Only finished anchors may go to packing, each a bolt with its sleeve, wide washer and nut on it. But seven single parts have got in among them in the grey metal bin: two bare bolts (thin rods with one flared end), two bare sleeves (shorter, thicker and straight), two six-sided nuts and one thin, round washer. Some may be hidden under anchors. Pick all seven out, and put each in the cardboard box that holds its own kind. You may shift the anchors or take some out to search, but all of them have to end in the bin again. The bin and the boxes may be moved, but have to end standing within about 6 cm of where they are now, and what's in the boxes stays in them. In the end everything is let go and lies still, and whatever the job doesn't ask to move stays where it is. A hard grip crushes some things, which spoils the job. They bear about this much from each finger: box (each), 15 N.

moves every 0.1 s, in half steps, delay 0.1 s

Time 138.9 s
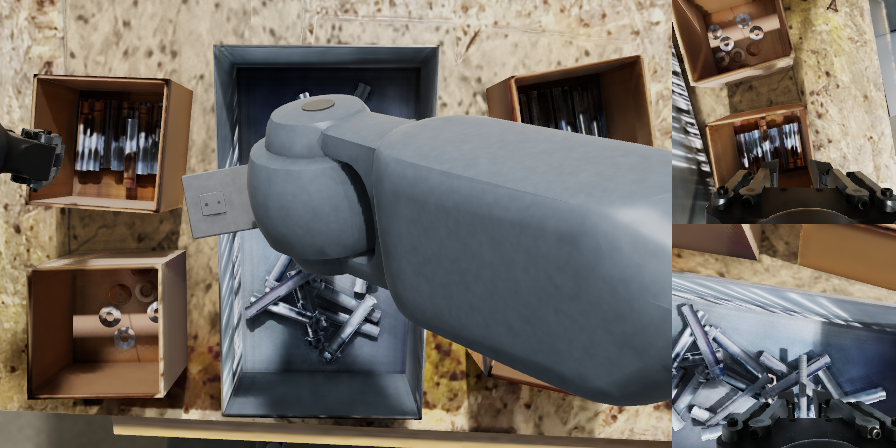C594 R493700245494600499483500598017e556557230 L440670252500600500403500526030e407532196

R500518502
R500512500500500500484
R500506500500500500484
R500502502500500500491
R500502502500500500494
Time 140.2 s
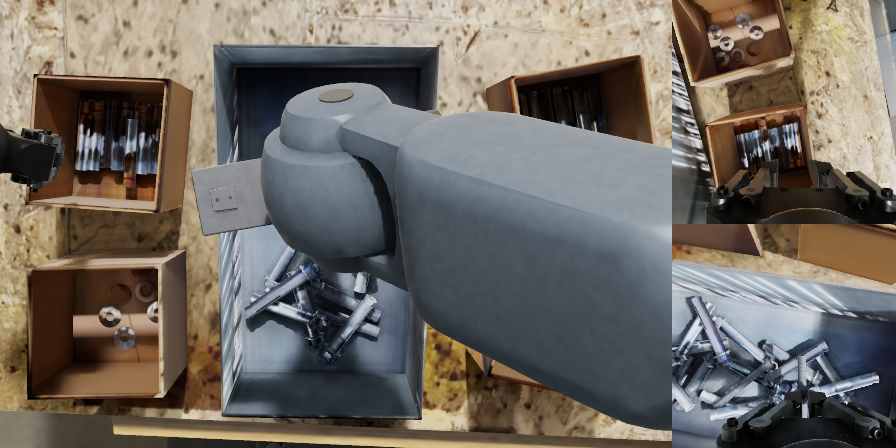C594 R497691245495600498483501599007e559551226 L440670252500600500403500526030e407532196

R531380512
R547392514
R561404515e540432427
R561442513e528452444
R551470512
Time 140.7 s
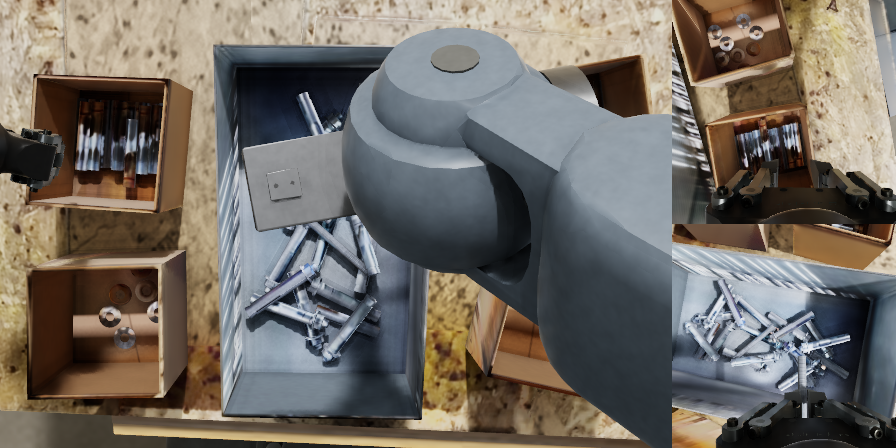C594 R508665249494600498483501598007e570533211 L440670252500600500403500526030e407532196

R528490502
R508494499
R500498496
hold
hold
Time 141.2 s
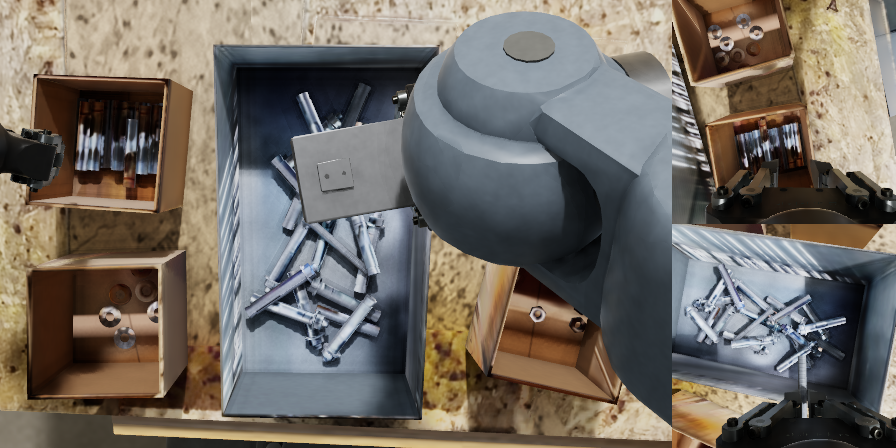C594 R513663250495600499483500599007e573531207 L440670252500600500403500526030e407532196

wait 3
R531502506
R561504509502500498495
R604506516
R622508517
R632512522
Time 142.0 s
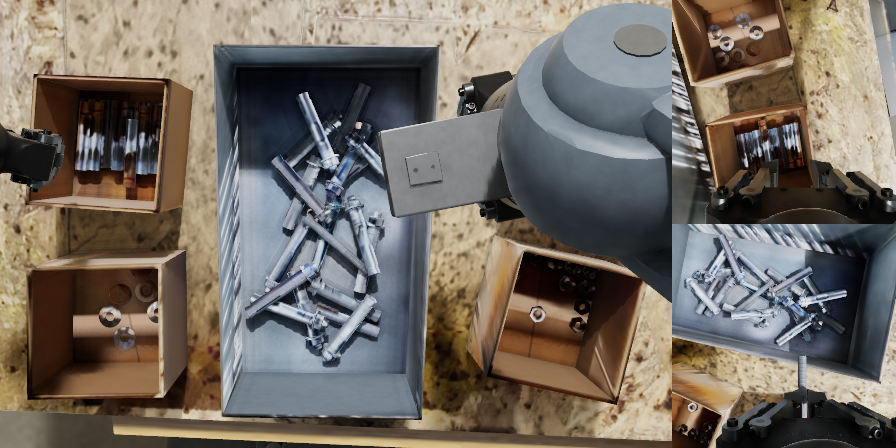C594 R527663252495600500482499598007e580531204 L440670252500600500403500526030e407532196

R628514520500502496495
R592544517
R555576512
R524612500500500496495e514564557
R512628499e508578572
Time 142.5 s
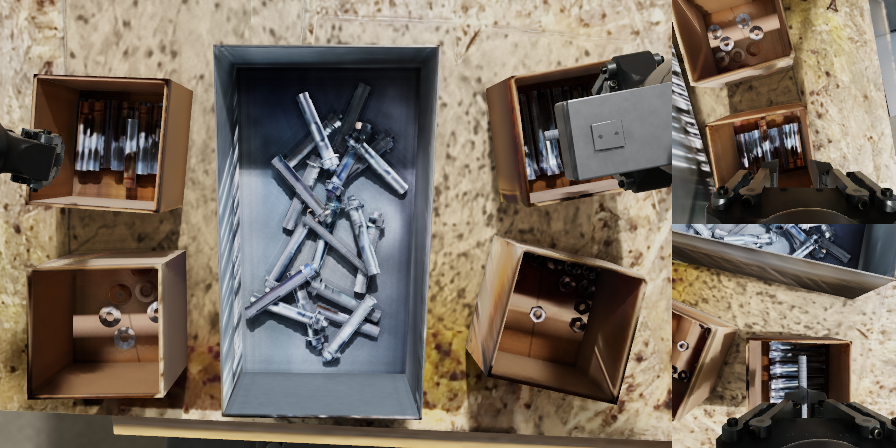C594 R550675256497600501482499598007e590537203 L440670252500600500403500526030e407532196

R500620494
R504606498500500496495
R502574502
R500550500
R502522506500500498523
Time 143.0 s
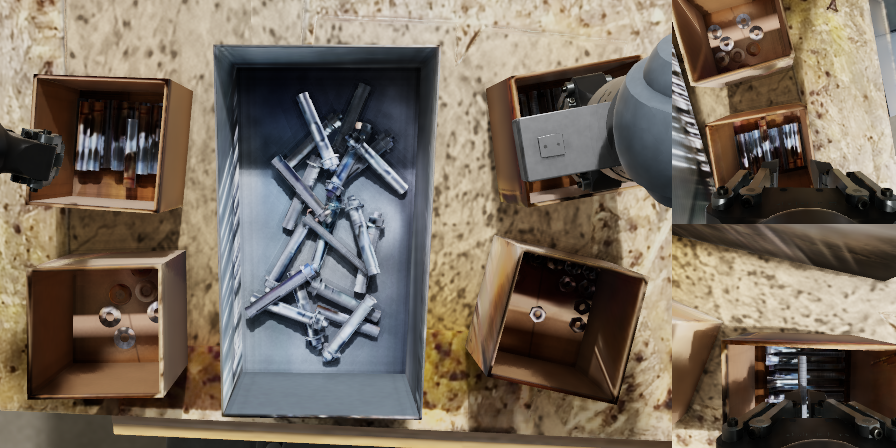C594 R551700255499600500482500598007e589551217 L440670252500600500403500526030e407532196

R502508504500500498523
R500500504502500500519
R500502502500500500506
hold
hold
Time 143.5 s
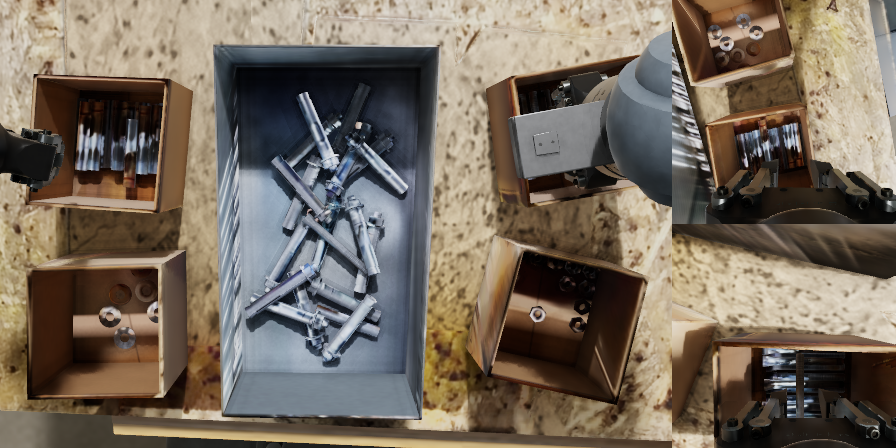C594 R551701256500600500482500598028e589553218 L440670252500600500403500526030e407532196

hold
hold
R500470502 L528496500498486496500
R500438502 L556494500493474492500
R500398502 L586488501489460493500
R500378498 L610486501487450491500
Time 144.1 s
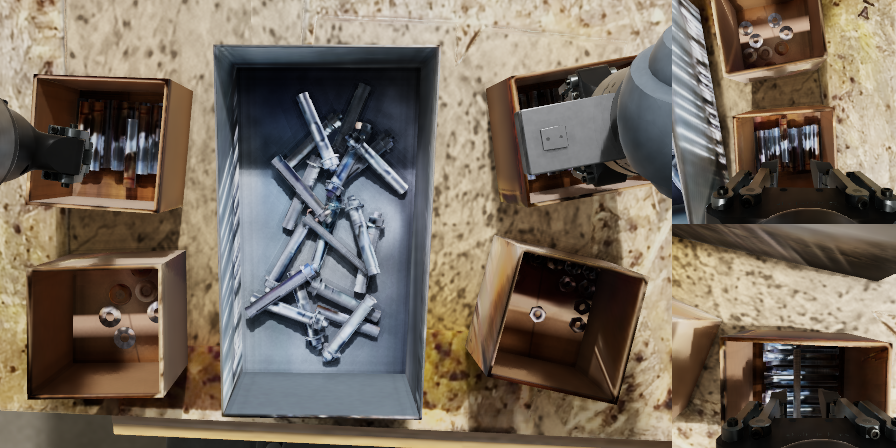C594 R551693256500600500482500598028e590548214 L449669251505600496401505511030e413530198

R502384498 L617484503485448493500
R505400492e525454436 L617486503483446493500e539514533
R511440481e526474452 L617500505484448495492e508534546
R511470481 L624512498479448492492
R509492481 L612542497479454494494
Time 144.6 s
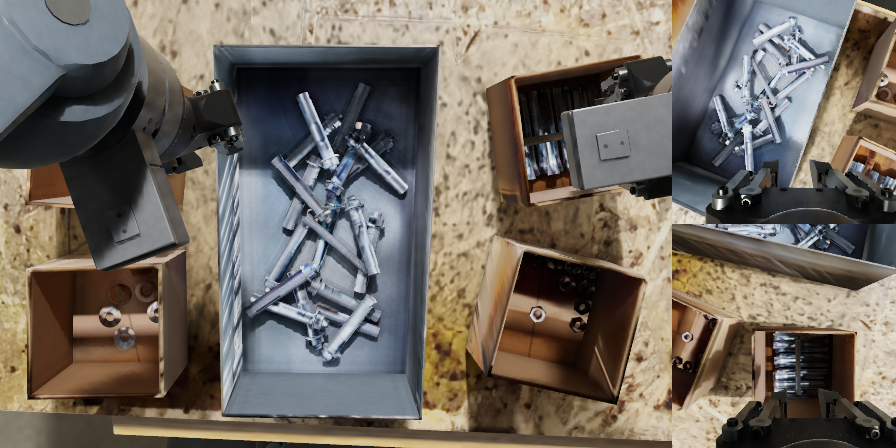C594 R552670254500600501482499598028e594536200 L479667250516598486408509461026e430532207

R505498492 L598568502484458495500e504580576
R504500496 L580590498484466497500e480604584
R504500496 L576598494484470495500
R502500498 L562590497486476497500
R502502498 L552578500490480499500e492596551
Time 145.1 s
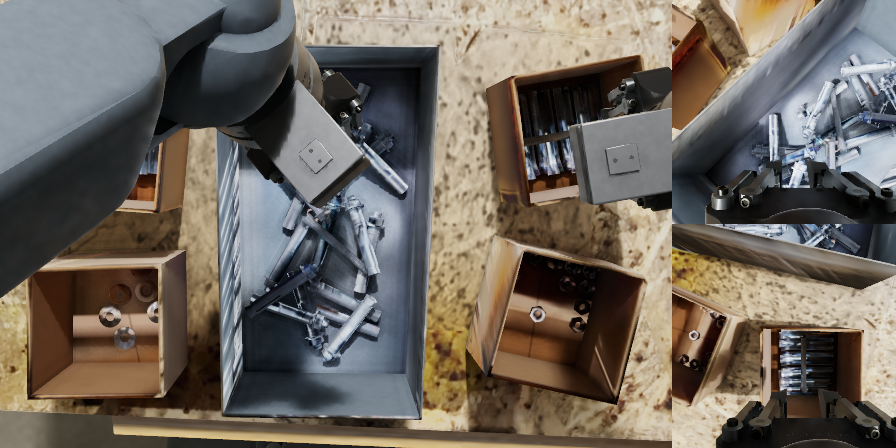C594 R552670253500600500482500598028e595535199 L501687249524595478427503432023e434550224

L537552505494486498500e469584537
L528534500494490496500
L514514503498494498500
L506504502e490514505
L504498500e490510501
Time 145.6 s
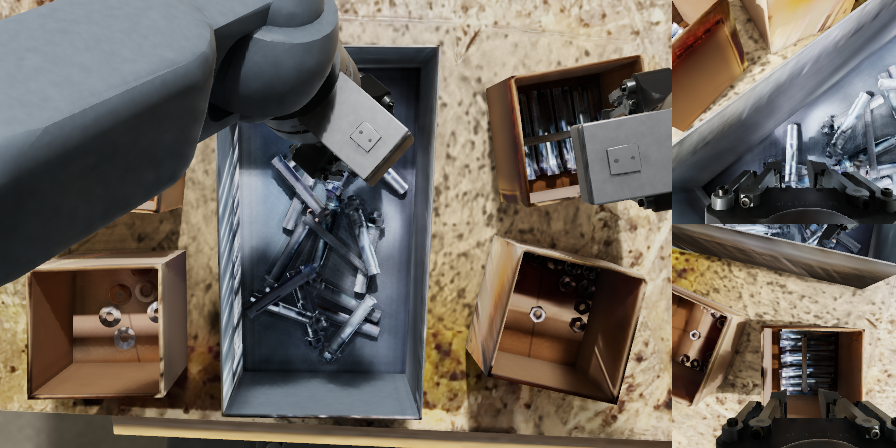C594 R553670253500600500482500598028e595535199 L507697249527594477433500425023e433564231

hold
hold
hold
L502506496
L504512496
L506516494e483534507
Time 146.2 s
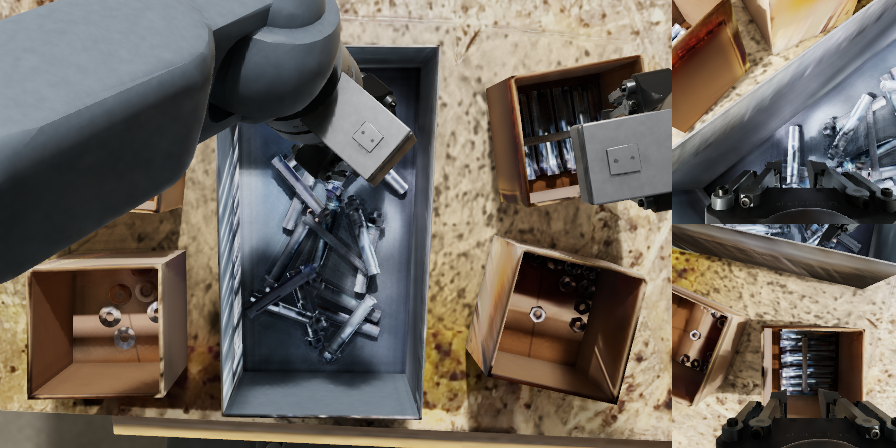C594 R553670253500600500482500598028e595535199 L508698249527593477434501425023e432565231

L506516496e477540510
L508514495
L508514497
L506516500
L506516498e487536507
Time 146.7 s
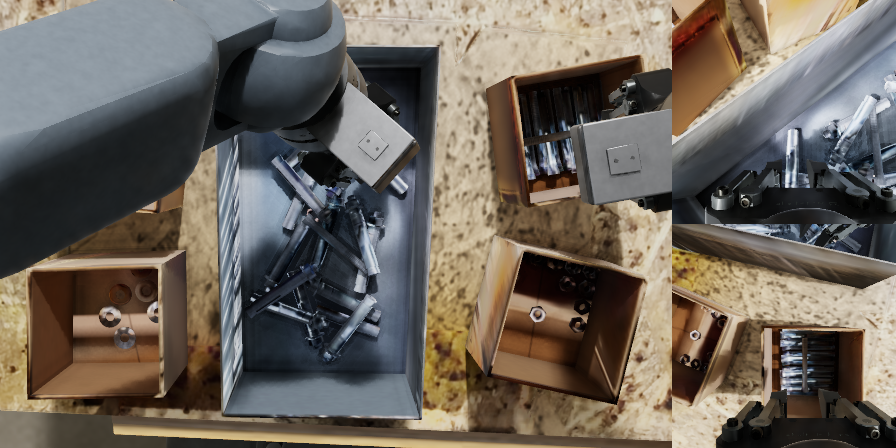C594 R553670253500600500482500598028e595535199 L509701248527593476434500425023e429571232

L506516498e480542506
L508516497
L506516498
L504516500
L504510500498500500477e490528503
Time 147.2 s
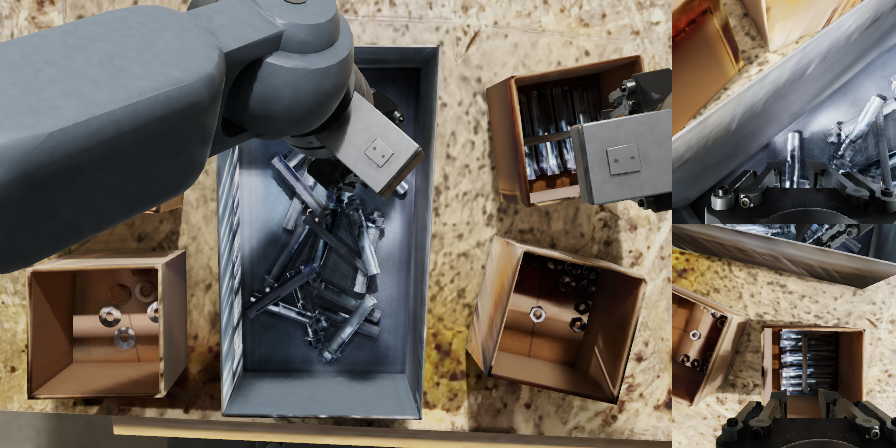C594 R553670253500600500482500598028e595535199 L510705246527593476434500425023e427577233

L502506502498500500477e486528501
L502500504500500500486
L500500504502500500489
L500500502502500500489
L500500502500500500489
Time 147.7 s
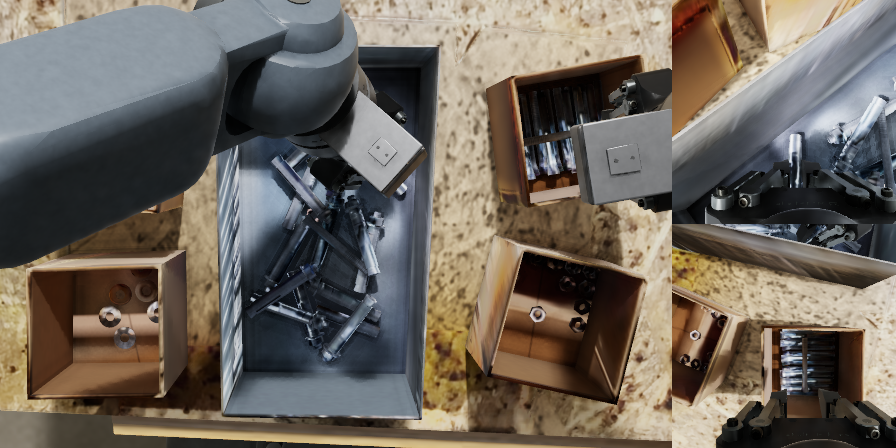C594 R553670253500600500482500598028e595535199 L511706246527593476433500426012e426581234

hold
hold
hold
hold
L500476500504508502490
L500452500506514504490
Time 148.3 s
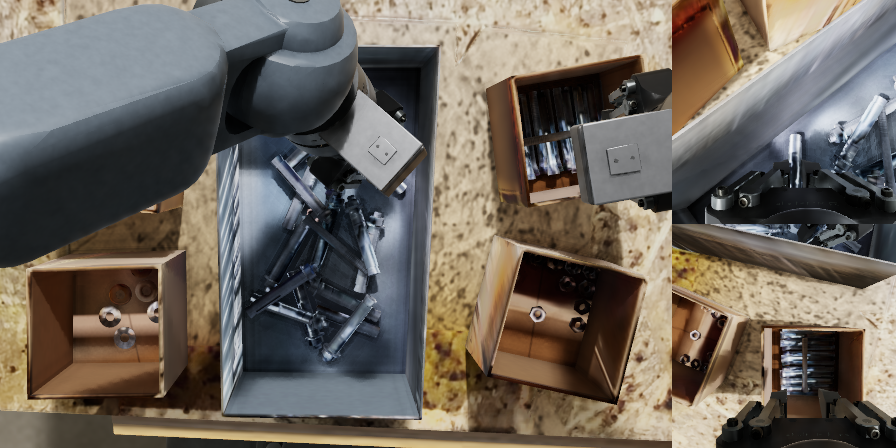C594 R553670253500600500482500598028e595535199 L510706247526593476433500426012e426580234

L504416500510526505490
L504398498513532507490e497444484
L484412505515544509490e495454484
L461440511515554511490
L431474519515566517490
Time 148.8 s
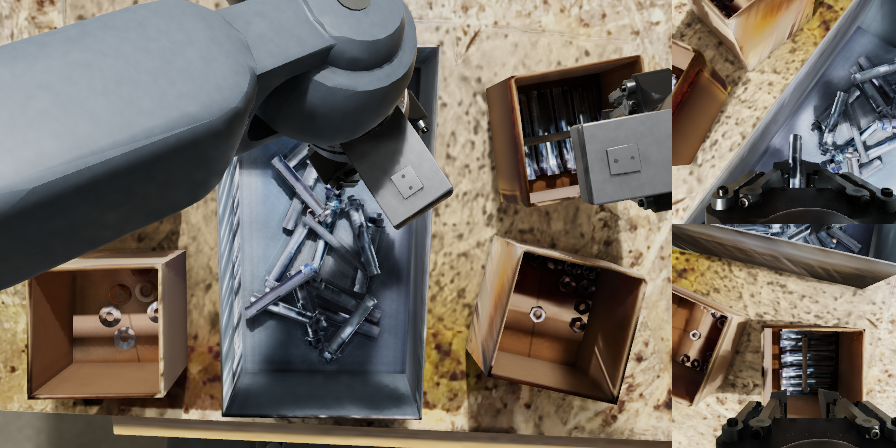C594 R553670253500600500482500598028e595535199 L508687248514597480414502449012e426569231

L418490524516574521490
L410502523510574523490e498502500
L414500525506574524490e492512503
L441508515501556518490
L461514509499538514490
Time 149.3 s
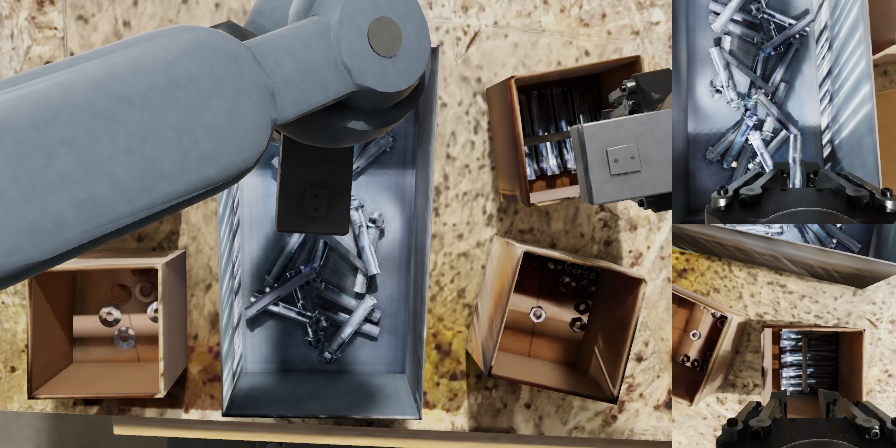C594 R553670253500600500482500598028e595535199 L487685255486599491401487510012e427565230

L480512502499518508490
L492504499e496510502
Le494508500
hold
hold
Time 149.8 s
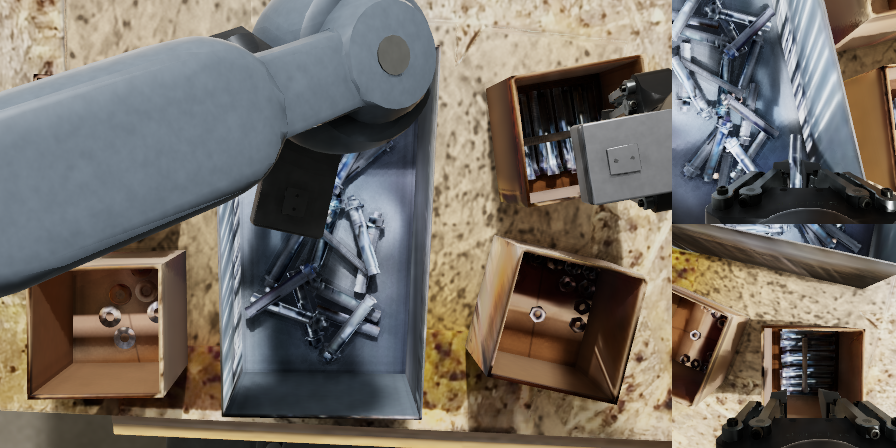C594 R553670253500600500482500598028e595535199 L483687255480598492404482522012e428567231

hold
L496522500500512504490
L494544502499524508490
L498568494497520508490
L498576498498510504490
L498560498e501560514
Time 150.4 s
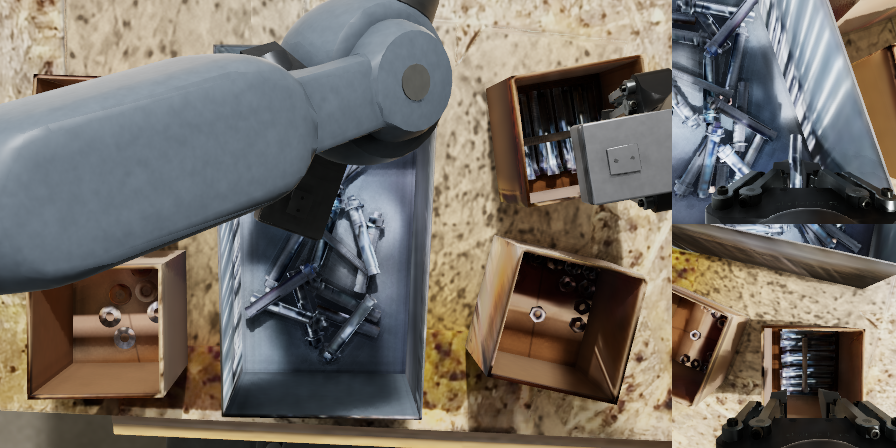C594 R553670253500600500482500598028e595535199 L483696256475597495408479534012e431572233

L500542498e495552510
L502518500500500500514
L500504502500500500510
L500498504500500500508
hold
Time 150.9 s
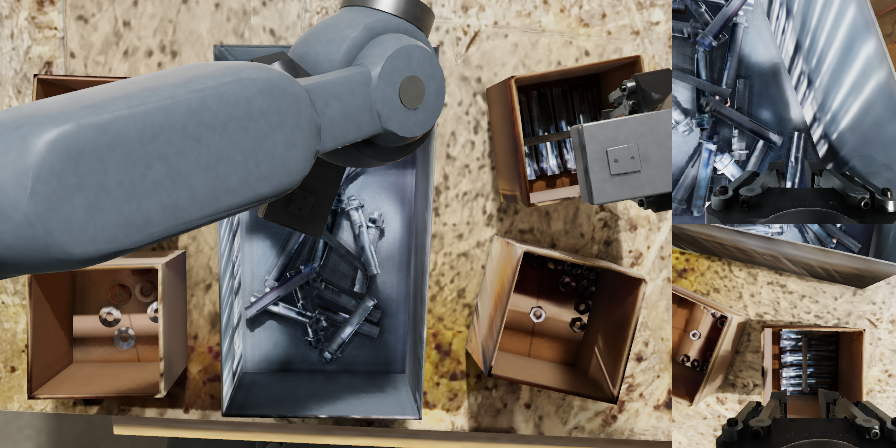C594 R553670253500600500482500598028e595535199 L482703256475597495409478535020e431580235

hold
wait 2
L506474496500502496500
L510448493500504494500
L534442471503512482508
L554454448504518472508
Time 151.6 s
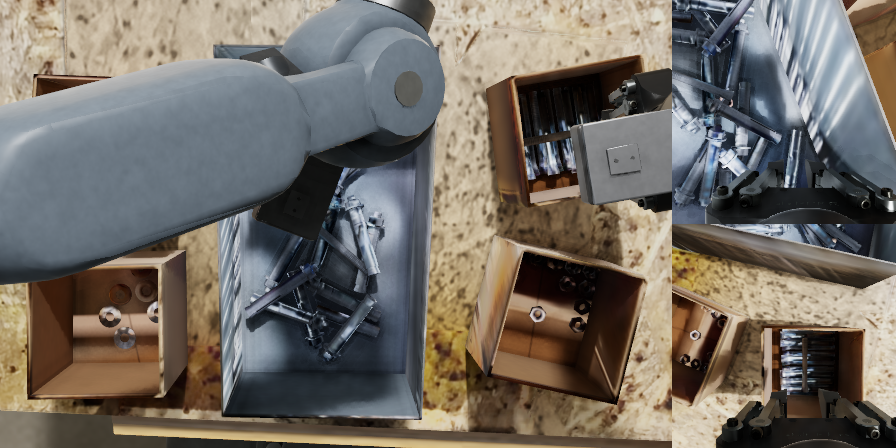C594 R553670253500600500482500598028e595535199 L484697255479598496409482537021e428577234

L561482431502520470500
L561504433502520472496e457528493
L540520451501514482495e474534500
L522526468499508492500
L507516487
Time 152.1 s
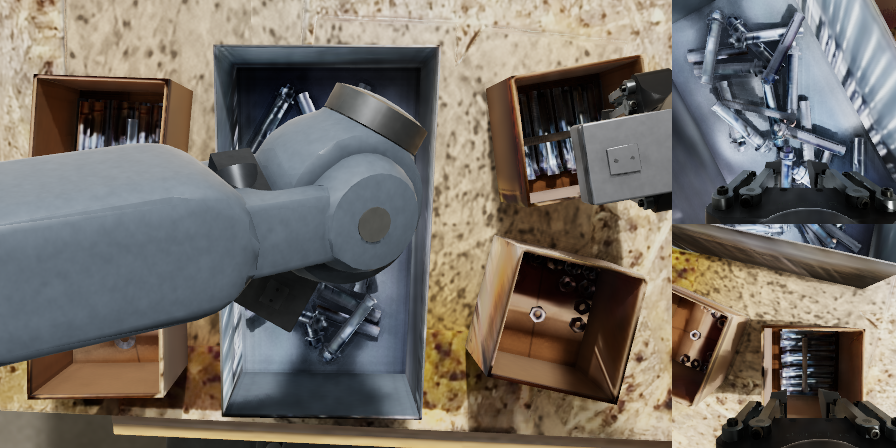C594 R553670253500600500482500598028e595535199 L497695244499600500413499549024e418578231

L503506492
L502502496
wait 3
L502508498
L502516498500500498500
L500520498
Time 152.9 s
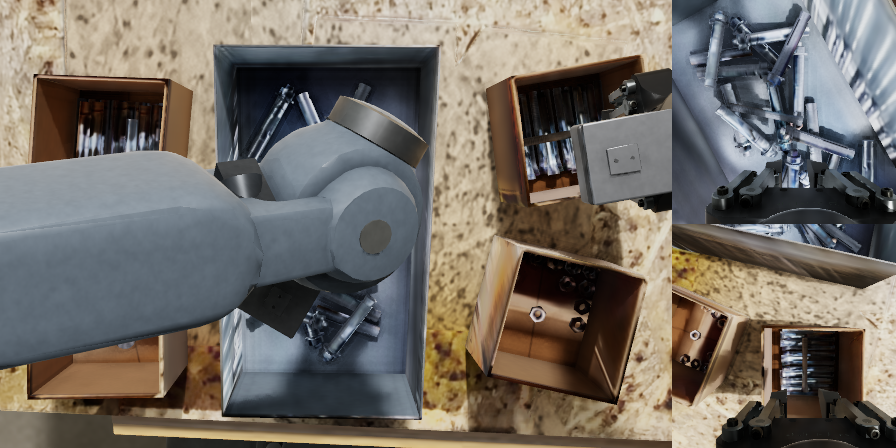C594 R553670253500600500482500598028e595535199 L498697242500600500414500550023e419580232

L496518500
L496518502
L496518502
L498518502
L498518502
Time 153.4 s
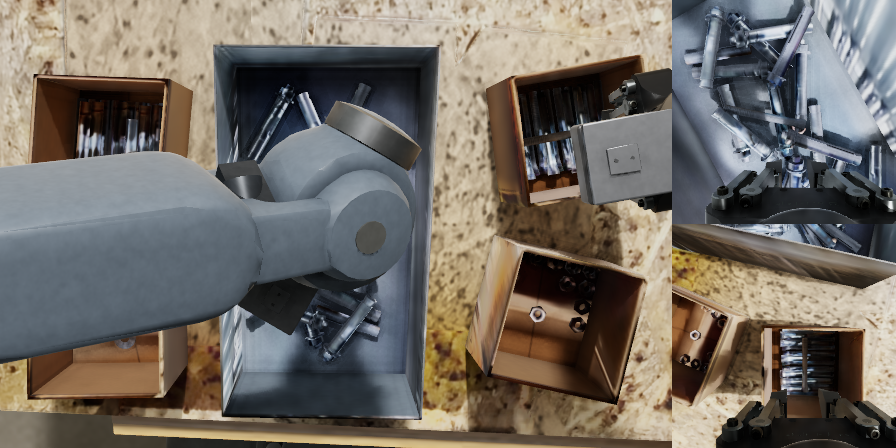C594 R553670253500600500482500598028e595535199 L498701242501600500414501550023e419583232

L498512502500498500477
L498506500498498500477
L500502502500500500485e506492502
L498502502500500500485e506492502
L498502502500500502485
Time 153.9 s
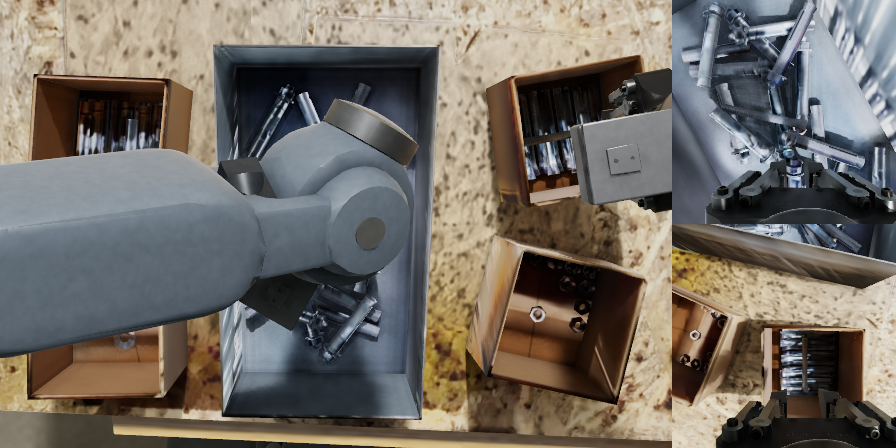C594 R553670253500600500482500598028e595535199 L498703242501600500413501550017e419584232

hold
hold
hold
hold
L498502500500500500514
L498502500500500500506
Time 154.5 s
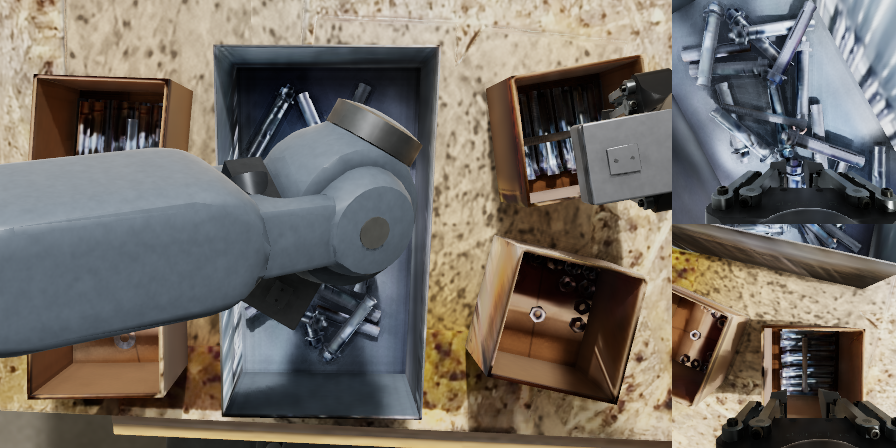C594 R553670253500600500482500598028e595535199 L498703242500600500413501550017e420583233

hold
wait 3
L500498498
L498498496
L498500496500500500478
L498500498500500500478
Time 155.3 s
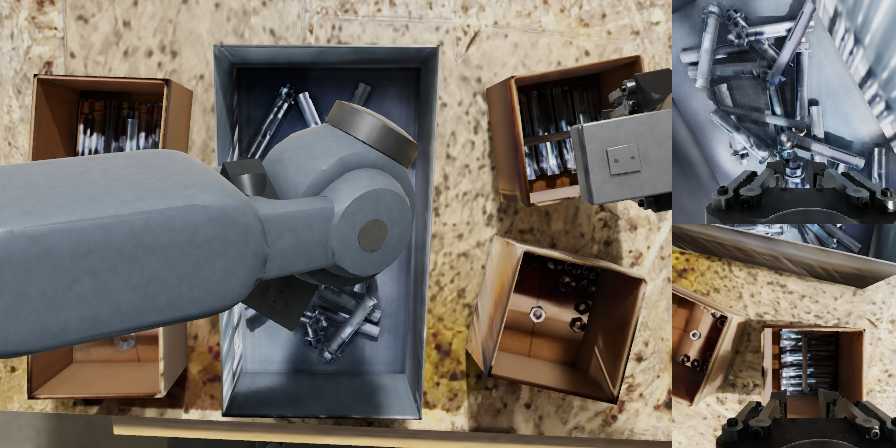C594 R553670253500600500482500598028e595535199 L498703242500600500413501550019e420583233

L500500498500500500487
L500500498500500500487
L500500498500500500487
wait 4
L502484498
L506468498500498502490
L506448500500496502490
L508436501500496502490
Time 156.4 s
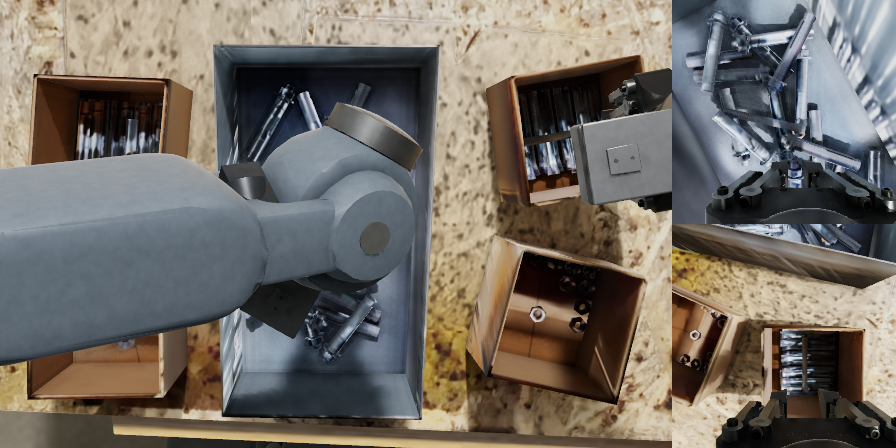C594 R553670253500600500482500598028e595535199 L497699241499600499412500548015e420581232

L504442502502496504490
L500454500502494504490
L502476496
L502490500
hold
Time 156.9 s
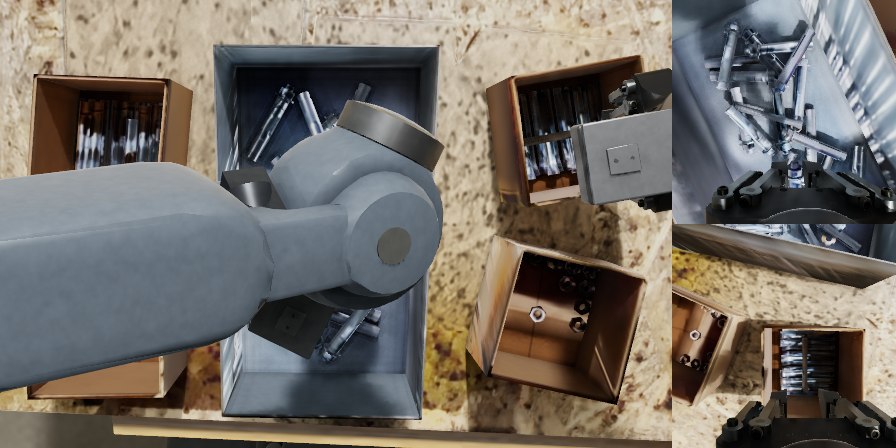C594 R553670253500600500482500598028e595535199 L497689241497600500411497545015e421572230

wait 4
L485482489501488508490
L468468476501476518490
L447474458506464530490
L429486441509452537490
L436524445509458533490
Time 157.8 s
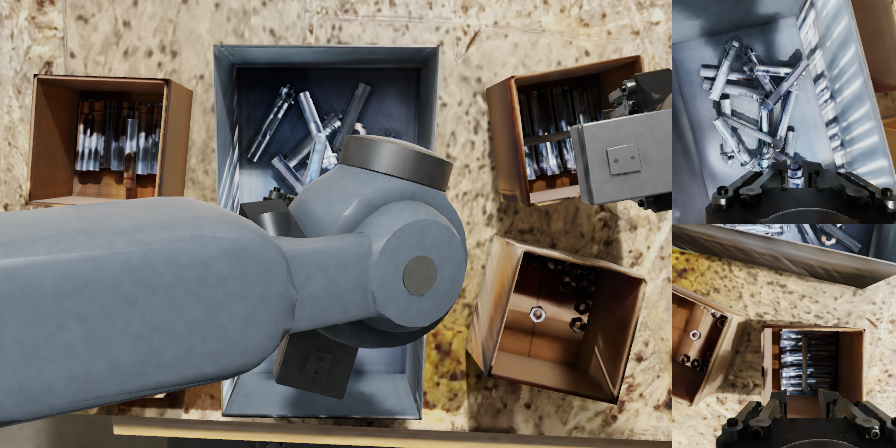C594 R553670253500600500482500598028e595535199 L489684235482598500404482523015e425568230

L451556460510468527490
L470576474505482518490e556530520
L489578487501492510490e546540520
L496560502500494504490
L498544502
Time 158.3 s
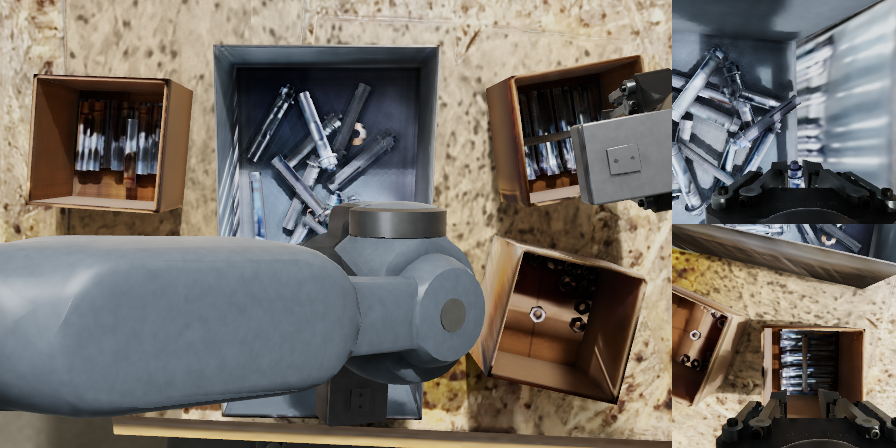C594 R553670253500600500482500598028e595535199 L481698227465594499406465501015e436571234

L500520502502500502514
L500508500502500502510
L500502502500500500508e498510502
Le494510502
hold
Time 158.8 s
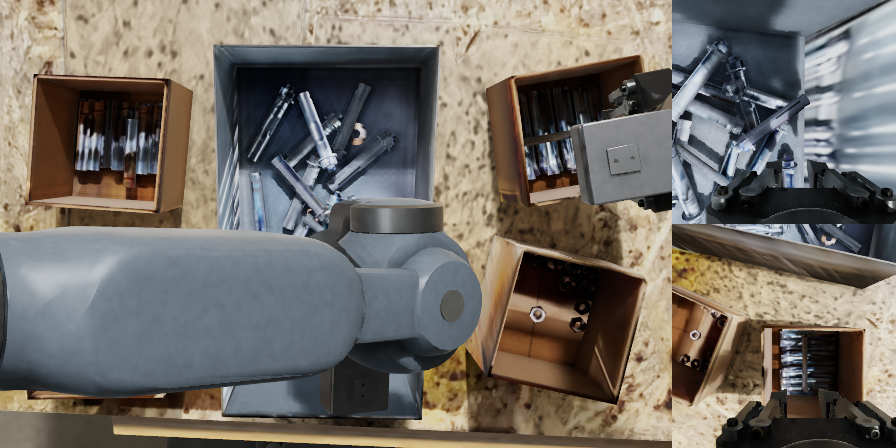C594 R553670253500600500482500598028e595535199 L480702228465594500406465500023e437574235

hold
hold
L504478504502496500500
L508458505504490498500
L522462524511468489500
L529478538517450485500
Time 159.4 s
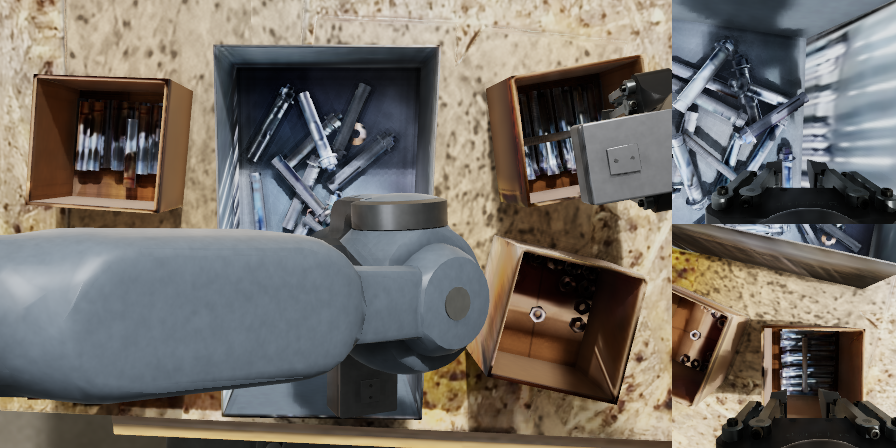C594 R553670253500600500482500598028e595535199 L482697229466594499406466493023e435573234

L538490549519438480500
L544496553518432479500
L542500553516428479513
L542500553512428479513
L542500553508430477500
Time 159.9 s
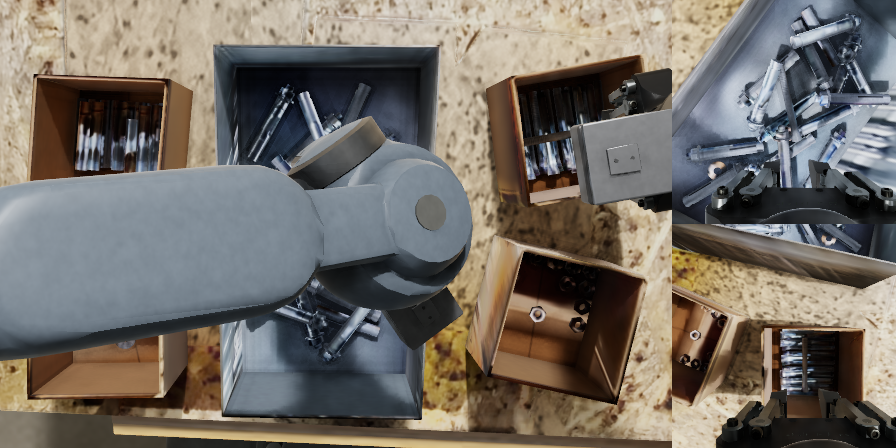C594 R553670253500600500482500598028e595535199 L493695241484599500423487438030e428575233

L540502553506430477496
L540508551505442482494e548426494
L534506570507450489495e562434497
L518510557506472498500
L513512537502490500500
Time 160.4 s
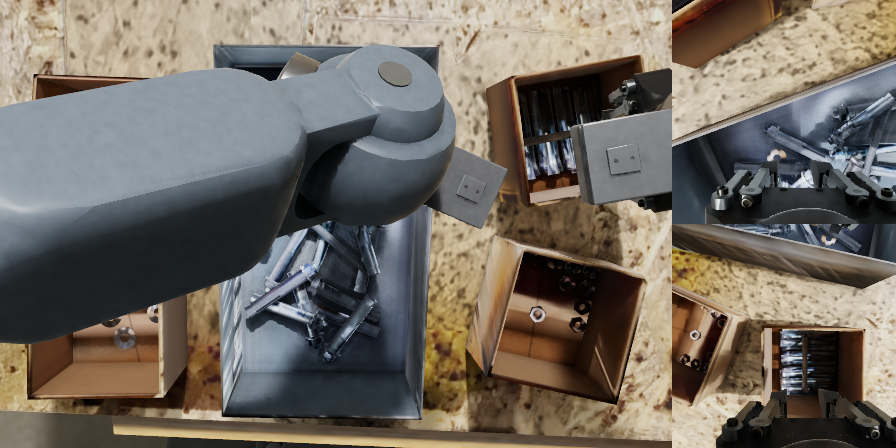C594 R553670253500600500482500598028e595535199 L504697253500600500462500408030e431570232

L509508513
L500504506e512494499
Le510490499
hold
hold
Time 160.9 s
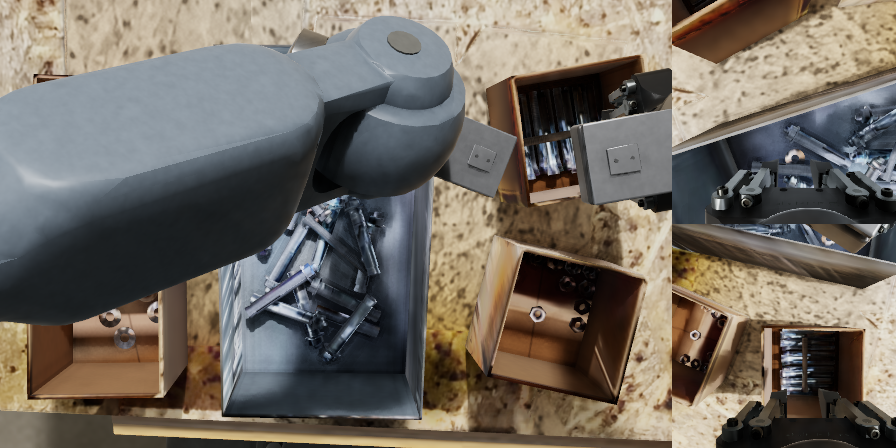C594 R553670253500600500482500598028e595535199 L505698256500600500464500407030e435570233

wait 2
L498504500
L496506500
L496510500
L496510500e516486499
L496510500500498502500e520484496
L494508502
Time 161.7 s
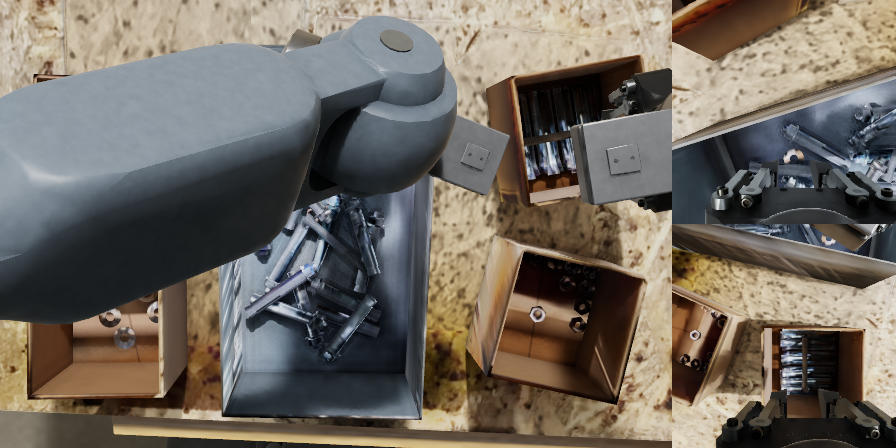C594 R553670253500600500482500598028e595535199 L505700256501600499465500406030e436569233

L494508502
L494510500
L498510500e512492499
L498510500e514490499
L498508502
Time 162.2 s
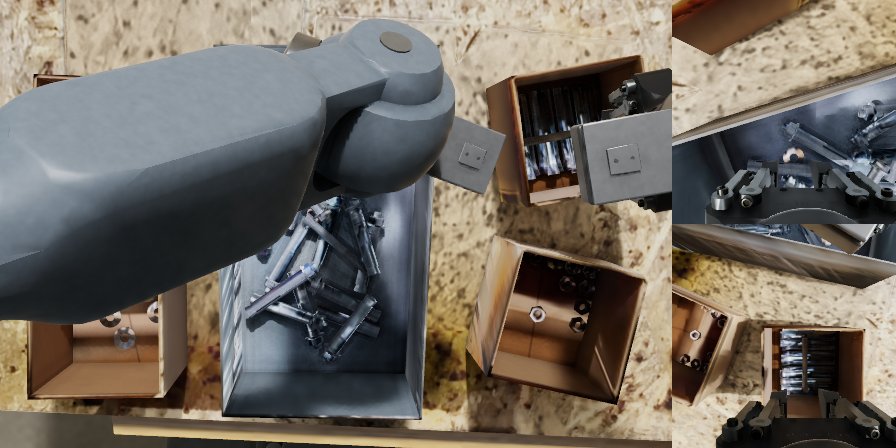C594 R553670253500600500482500598028e595535199 L504702256500600500465500406030e438568233

L498508502
L500510500
L500512498
L500512498
L500512498
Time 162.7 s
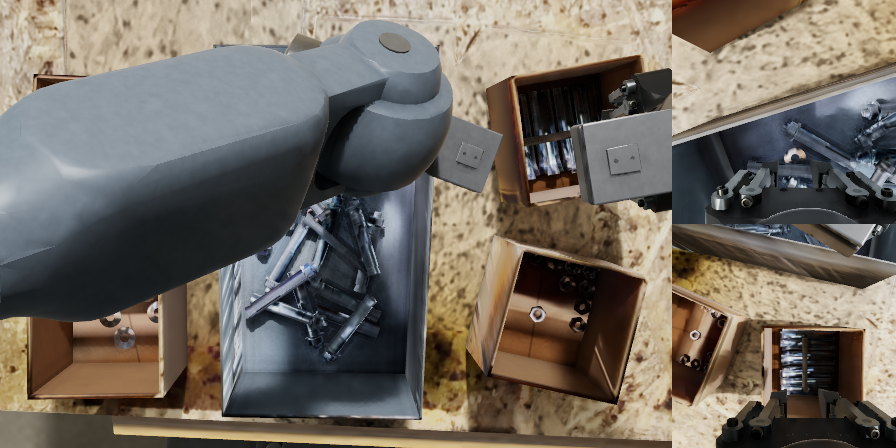C594 R553670253500600500482500598028e595535199 L504704256500600500465500406030e440569233

L500510500e512496499
L500510500e512496499
L500510502
L500510502
L500510498
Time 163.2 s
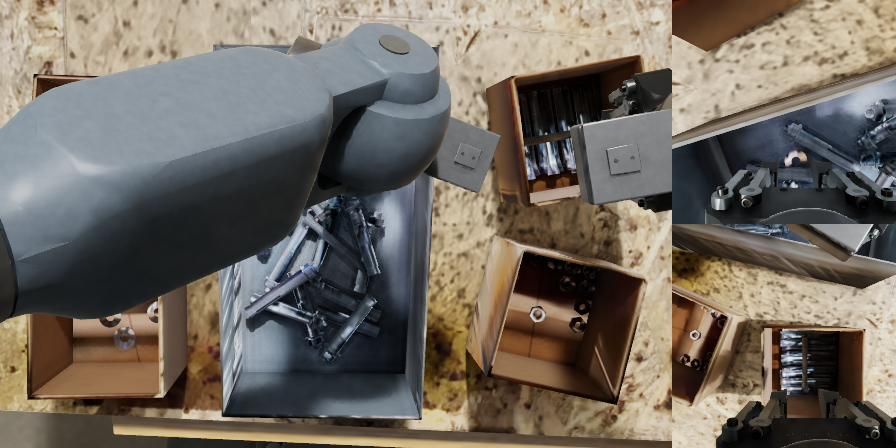C594 R553670253500600500482500598028e595535199 L504706256500600500465500406030e441569234

L500510500
L500512500
L500512500
L500508500
L500500500
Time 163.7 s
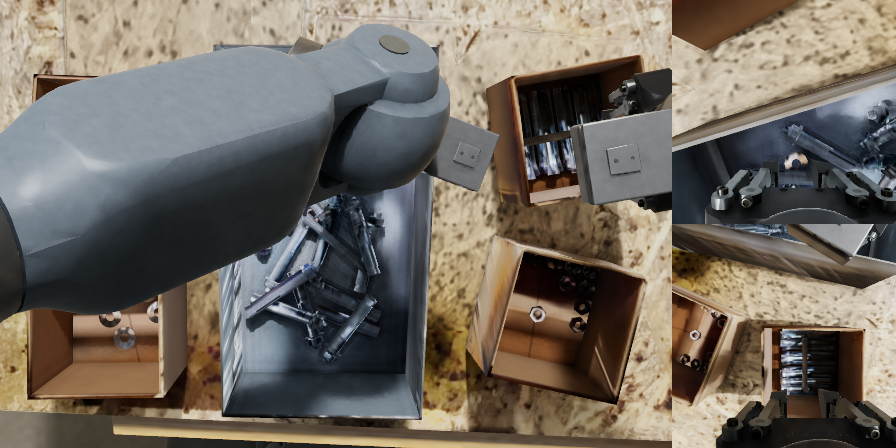C594 R553670253500600500482500598028e595535199 L504708256500600500465500406029e442570234

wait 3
L500502500500500500471
L500504500500500500471
L500504498500500500481
L500502500500500500481
L500502500500500500481
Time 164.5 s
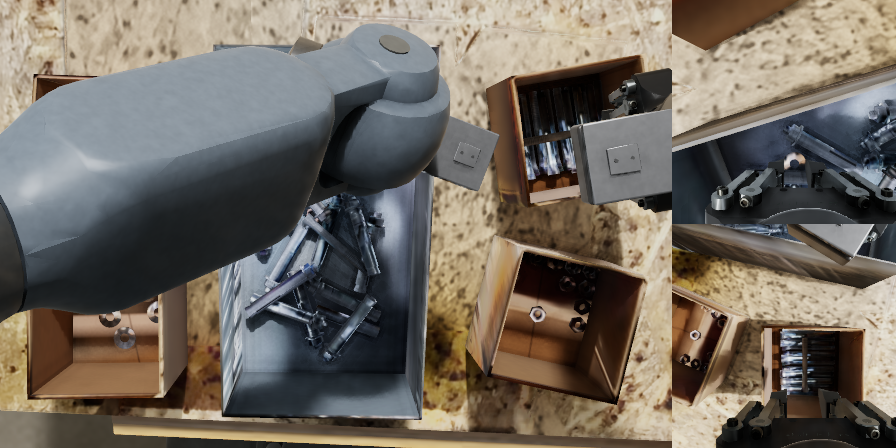C594 R553670253500600500482500598028e595535198 L504708256500600500465500406020e442570234

hold
R526500500 L513498507504500500490
R552500500 L525494516508500499490
R554498500 L519472511506500500490
R542498501 L502450498
R522498502 L489416493
R508498501 L485396487
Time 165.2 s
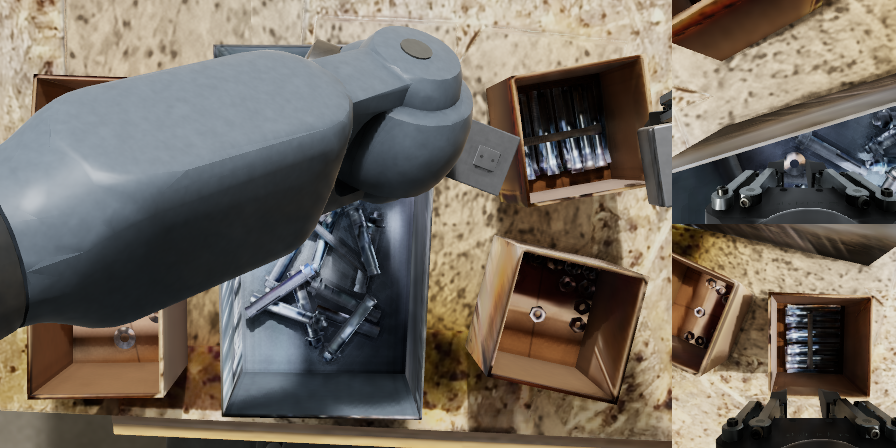C594 R562670252500600500482500598028e599536195 L506701258499600503465503406020e442565232

L485378485
L483372483
L464380471502496500490e461402433
L447392458502492500490e452404422
L421434438498488500490
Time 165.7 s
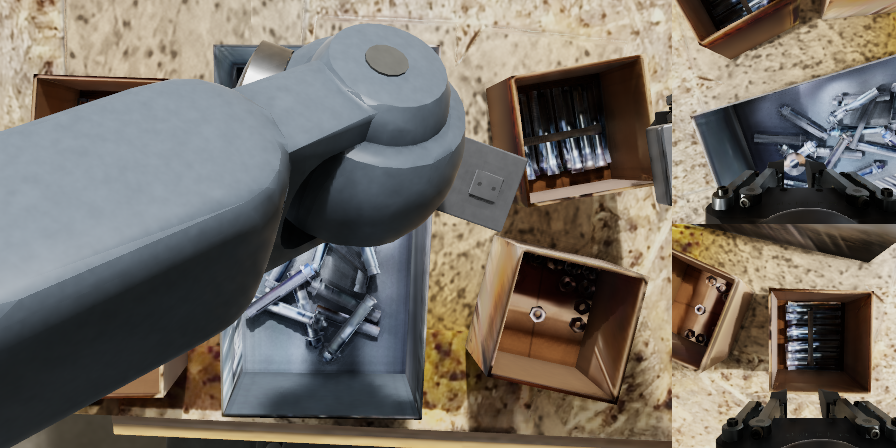C594 R563670252500600500482500598028e600536194 L500672253500600504467504406020e433545220

L408468427498484498490
L421494434496488500490e449460444
L448500448496492500490e488458451
L474500478
L489500491
